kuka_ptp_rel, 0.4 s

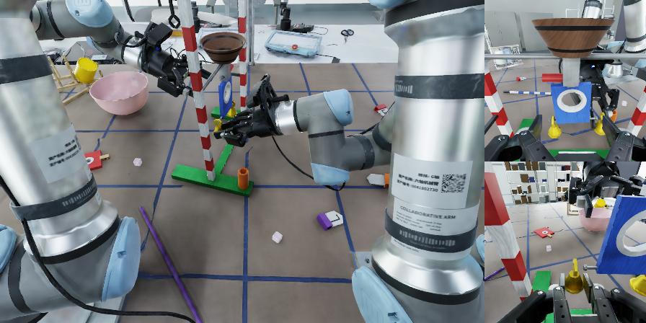R joints 102 -61 137 -213 -37 -38, 401 67 126, 25 87 -42, 96 -28 0, 30. L joints -79 -109 -101 -111 34 147, 487 106 207, -27 -90 -34, -96 28 0, 88. Camera -133 -7 579, 68 2 -73, 2 -100 -2

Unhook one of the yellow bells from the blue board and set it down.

R: PTP_REL {A1 -8.63, A2 -3.39, A3 6.26, A4 7.34, A5 5.48, A6 -11.97}
R: GRIP(0.0)
